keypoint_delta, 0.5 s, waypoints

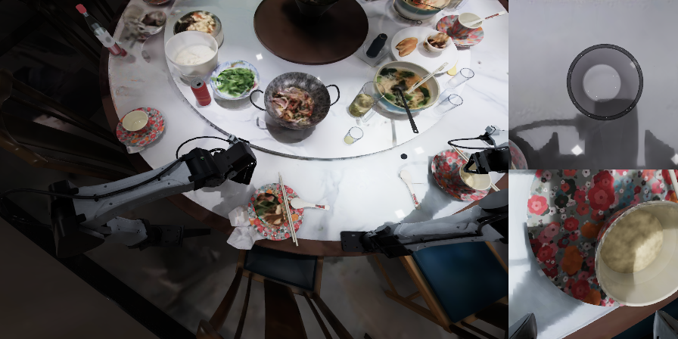R 727 576 183, 21 98 1, 98 -21 -1, 63. L -78 599 205, 15 90 40, 93 1 -36, 93. Camera 718, -3 95 31, 100 3 0

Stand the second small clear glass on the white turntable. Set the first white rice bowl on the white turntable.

R513517500503498501495500501 L509505500507496506498497508
